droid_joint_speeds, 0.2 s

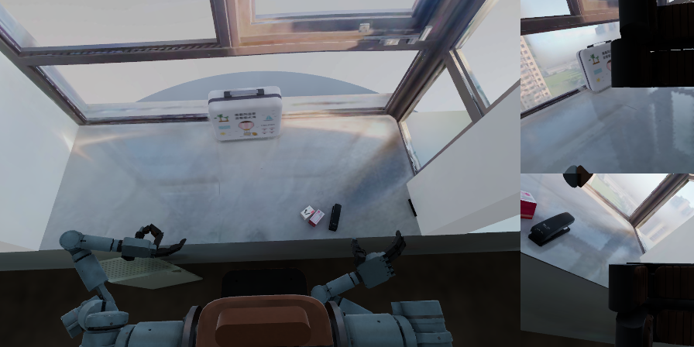R joints 89 -92 32 70 -97 -129 -42, 285 -418 186, 76 1 -65, -2 100 -2, 140, tips -78 -44 123, -123 -200 95, -99 -215 88, -14 -82 62, 5 -92 53. L joints -94 -51 -124 80 -104 -132 -14, 358 416 195, 94 -4 -33, -5 -100 -2, 147, tips -81 47 121, -118 211 87, -92 222 82, -12 82 61, 8 92 53. Camera 77 -5 1244, 44 0 -90, -3 -100 -2

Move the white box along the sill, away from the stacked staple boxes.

[-0.08, -0.22, 0.26, 0.01, -0.34, 0.75, -0.73, 0.10, 0.002, -0.011, -0.003, 0.016, 0.024, 0.022, 0.014, 0.022, 0.023, 0.000, 0.000, 0.000, 0.000, 0.000, 0.000, 0.00, 0.44, 0.71, 0.25, -0.17, 0.51, 0.58, 0.00, 0.000, 0.000, 0.000, 0.000, 0.000, 0.000, 0.000, 0.000, 0.000, 0.000, 0.000, 0.000, 0.000, 0.000, 0.000]
